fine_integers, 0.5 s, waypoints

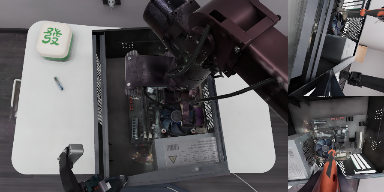R 307 -65 231, 3 8 -100, 100 -2 3, 22. L 131 43 180, 39 -73 -55, 28 -48 83, 0. Camera 158 5 706, 27 -2 -96, -1 -100 1
30652,-6460,23092,-22200,-21741,-1207,2245,13113,4270,17975,20997,5470,2722,0

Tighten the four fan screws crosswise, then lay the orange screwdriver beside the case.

30698,-6478,22724,-22211,-21736,-1208,0,12701,5335,15948,21778,5602,2689,0
